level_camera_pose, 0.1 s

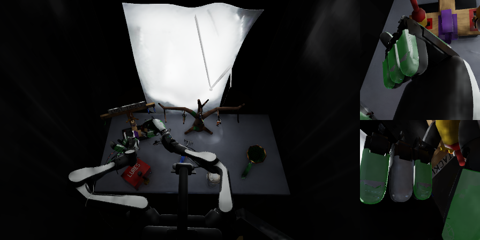R -243 1131 683, -98 -20 -9, 6 16 -98, 23, tips 39 96 67, 42 47 73, 23 75 5, 37 73 -8, 46 76 -27. L -389 1095 578, -96 19 21, 28 76 58, 59, tips 18 -114 84, 20 -29 86, 17 -74 18, 35 -74 8, 51 -73 -3. Camera 1291, 0 83 56, 100 0 0
R439783421402480491506516402023t500500500i500500500m500500500r500500500l500500500 L403774394404519521528576558059t500500500i500500500m500500500r500500500l500500500

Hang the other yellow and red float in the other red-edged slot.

R439784420402480491506517402000 L403774395404519521528576558056
